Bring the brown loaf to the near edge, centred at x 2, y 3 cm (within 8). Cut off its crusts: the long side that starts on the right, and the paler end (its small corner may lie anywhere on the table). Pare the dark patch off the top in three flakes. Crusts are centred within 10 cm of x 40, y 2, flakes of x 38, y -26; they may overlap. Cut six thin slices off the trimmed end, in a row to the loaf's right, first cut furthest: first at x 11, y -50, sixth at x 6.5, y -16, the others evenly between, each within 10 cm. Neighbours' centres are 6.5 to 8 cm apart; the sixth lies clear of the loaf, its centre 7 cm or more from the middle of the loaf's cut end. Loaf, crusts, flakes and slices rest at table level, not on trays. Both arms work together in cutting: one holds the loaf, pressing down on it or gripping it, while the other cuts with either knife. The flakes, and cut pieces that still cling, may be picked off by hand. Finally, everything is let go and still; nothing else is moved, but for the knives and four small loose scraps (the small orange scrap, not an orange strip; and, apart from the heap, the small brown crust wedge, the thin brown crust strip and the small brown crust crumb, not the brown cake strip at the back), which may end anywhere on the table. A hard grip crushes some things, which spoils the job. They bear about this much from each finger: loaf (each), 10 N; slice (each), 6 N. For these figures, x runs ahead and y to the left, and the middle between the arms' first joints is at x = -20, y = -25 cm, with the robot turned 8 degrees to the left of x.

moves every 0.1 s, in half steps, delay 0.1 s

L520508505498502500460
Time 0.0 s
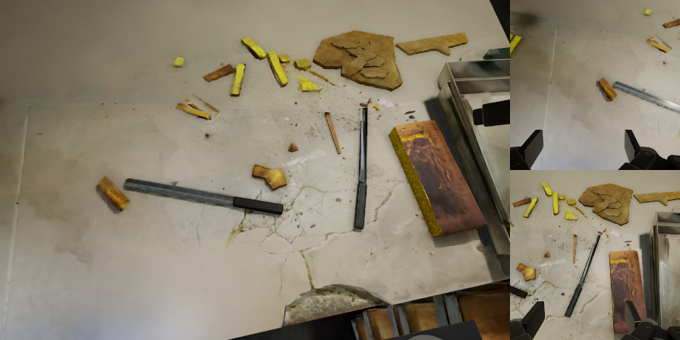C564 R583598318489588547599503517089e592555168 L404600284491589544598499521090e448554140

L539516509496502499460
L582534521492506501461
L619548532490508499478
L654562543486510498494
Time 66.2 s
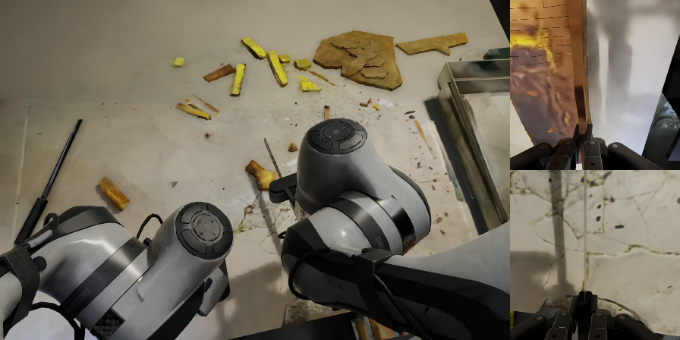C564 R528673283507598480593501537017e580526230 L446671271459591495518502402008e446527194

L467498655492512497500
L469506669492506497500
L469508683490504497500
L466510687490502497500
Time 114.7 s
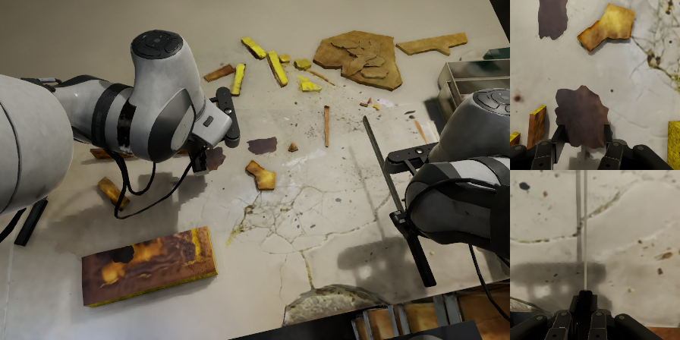C564 R579673295504598480597501524017e588527221 L472673343503600500522500403047e439542248

L605502674499498508490
L593510664499498510490
L582516652501500510490
L557532617501498510490
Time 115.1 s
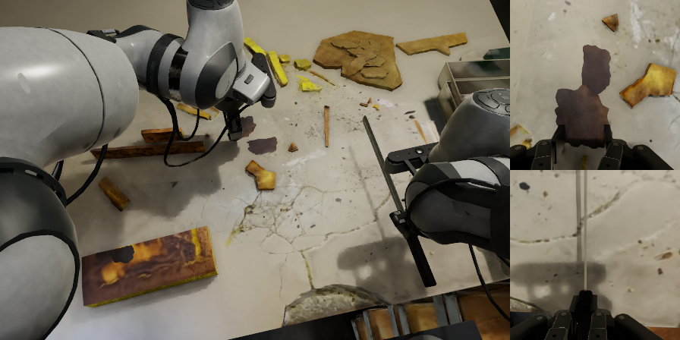C564 R579673295504598480597501524017e588527221 L488674365505600499522498402046e444557263

L536544588503498510490
L513556554502498512490
L500560532502498512490
L495546522502498512490
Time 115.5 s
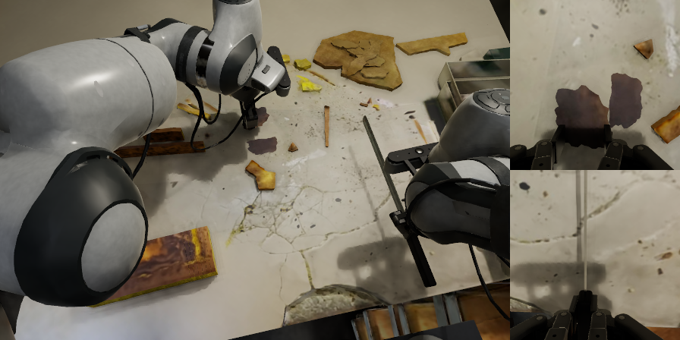C564 R579673295504598480597501524017e588527221 L493683373505600498522497402046e448570271

L495532520505498511490
L497518520505500511490
L498510518507500511490
L498498518506500513490
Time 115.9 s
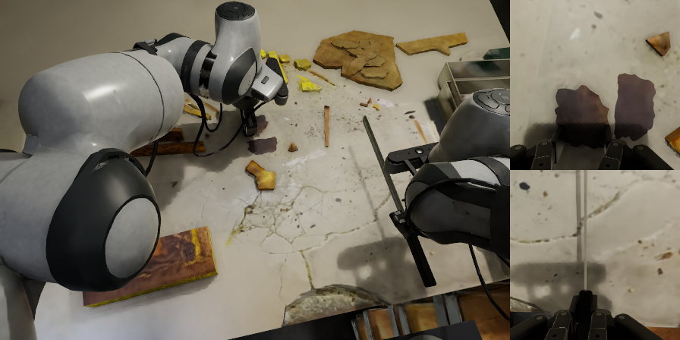C564 R579673295504598480597501524017e588527221 L493692374505600497523496403046e449576274

L498492516506500513490
L498486516507500511490
L496486514507500511490
L496486514507500511490
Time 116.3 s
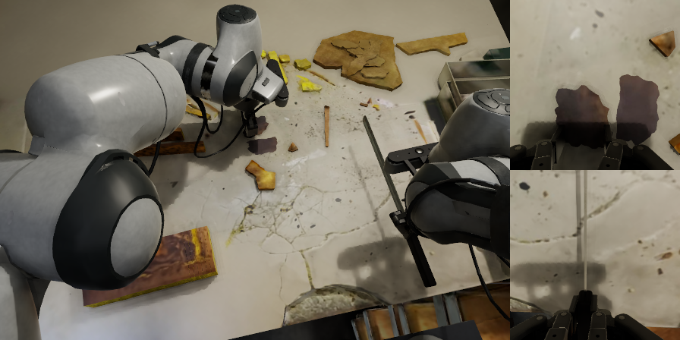C564 R579673295504598480597501524017e588527221 L493693374505600497522496403046e449576274

L494486513505500511490
L499486510505500509490
L499488506503500506490
L498492502
